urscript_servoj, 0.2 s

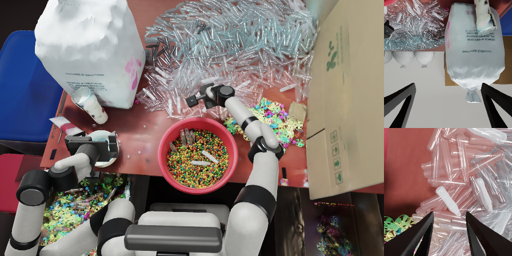R joints -53 17 -58 -58 -24 3 -60, 581 -74 108, 15 16 -98, 89 40 20, 44. L joints 46 71 124 -142 11 -67 -76, 279 257 447, 80 4 -60, -4 100 2, 89. Camera 5 -41 1182, 38 3 -92, 4 -100 -1
servoj([-0.9324, 0.2914, -1.0051, -1.0043, -0.4192, 0.0512, -1.0549]) # right
rq_move(129) # right
servoj([0.8002, 1.2460, 2.1713, -2.4824, 0.1912, -1.1694, -1.3214]) # left
rq_move(2) # left

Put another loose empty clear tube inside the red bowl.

servoj([-0.9189, 0.2695, -0.9944, -0.9729, -0.4520, 0.0512, -1.0416]) # right
rq_move(143) # right
